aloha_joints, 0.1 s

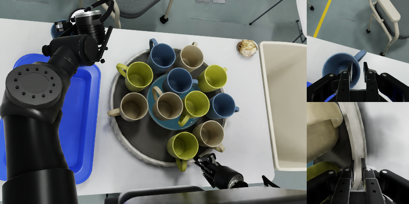R joints -13 -30 27 103 128 28 16, 131 -166 35, 40 31 -86, -80 -34 -49, 14. L joints -72 6 0 -33 -130 23 -41, 558 268 134, 47 18 -87, 31 -95 -3, 25. Camera 149 207 874, 21 -24 -95, 0 -97 24
[-1.260, 0.113, 0.008, -0.581, -2.270, 0.407, -0.712, 0.29, -0.226, -0.521, 0.469, 1.802, 2.240, 0.485, 0.275, 0.16]

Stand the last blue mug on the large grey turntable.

[-1.257, 0.115, 0.008, -0.590, -2.271, 0.401, -0.712, 0.29, -0.226, -0.521, 0.469, 1.802, 2.240, 0.485, 0.275, 0.16]
